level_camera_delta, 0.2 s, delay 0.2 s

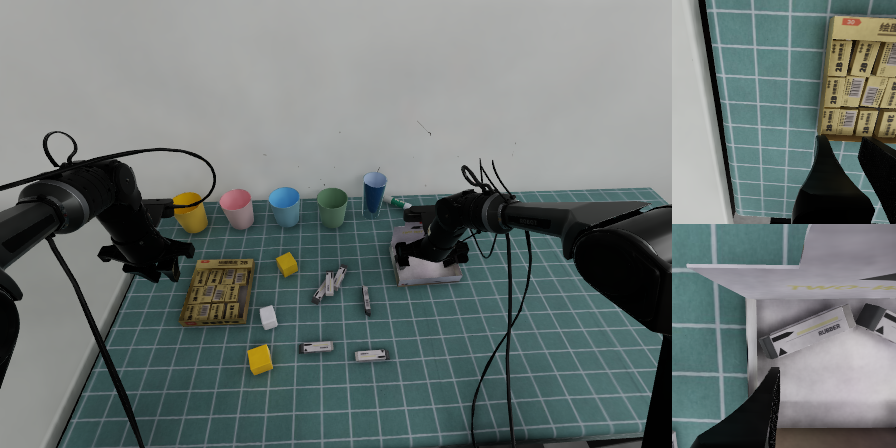R 209 583 399, -2 98 19, 100 1 7, 100. L -312 481 302, -1 100 0, 100 1 7, 28. Camera 603, 1 75 66, 100 -1 0

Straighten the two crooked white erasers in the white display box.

R499500520502500500500 L500500500500500500499
